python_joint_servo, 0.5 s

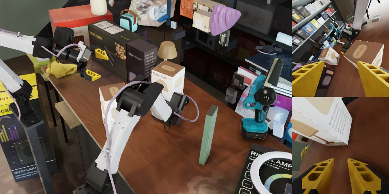R joints 13 130 71 24 -37 21, 501 -93 31, 51 73 -46, 40 -67 -62, 30. L joints -33 62 42 2 18 39, 280 68 264, 60 -75 -29, -75 -39 -54, 76. Camera -256 -856 884, 52 62 -59, 77 -64 0
right.servo_j([0.218, 2.277, 1.238, 0.421, -0.639, 0.369])
right.gripper.move(0.030)
left.servo_j([-0.580, 1.074, 0.727, 0.036, 0.309, 0.682])
left.gripper.move(0.076)

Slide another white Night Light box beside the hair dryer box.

right.servo_j([0.153, 2.183, 1.326, 0.146, -0.690, 0.689])
right.gripper.move(0.059)
left.servo_j([-0.991, 0.872, 0.418, 0.225, -0.217, 0.276])
left.gripper.move(0.066)
